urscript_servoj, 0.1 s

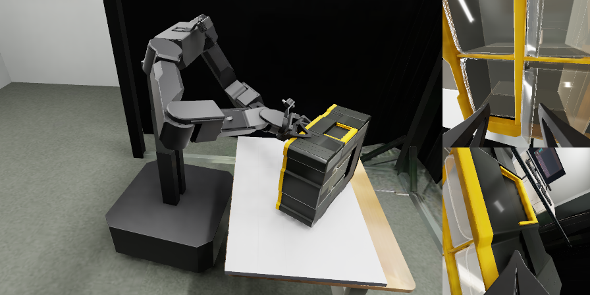R joints -68 59 89 -106 -25 -19 32, 657 -253 317, 93 18 -33, 38 -52 77, 0. L joints 31 -7 -51 67 -66 18 -17, 681 -39 208, 88 -42 20, 18 -8 -98, 56. Torso joints 114. Base. Camera 622 -1212 888, -23 79 -56, 96 27 0
servoj([-1.1894, 1.0239, 1.5485, -1.8475, -0.4396, -0.3240, 0.5640]) # right
rq_move(255) # right
servoj([0.5401, -0.1210, -0.8957, 1.1631, -1.1438, 0.3061, -0.2984]) # left
rq_move(112) # left
set_torso([0.114])
set_base([0.000, 0.000, 0.0000])

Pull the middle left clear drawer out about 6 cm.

servoj([-1.1641, 1.0278, 1.5706, -1.8487, -0.4411, -0.3163, 0.5725]) # right
servoj([0.5123, -0.1463, -0.8963, 1.2138, -1.1481, 0.3039, -0.3119]) # left
rq_move(115) # left
set_base([0.000, 0.000, 0.0001])
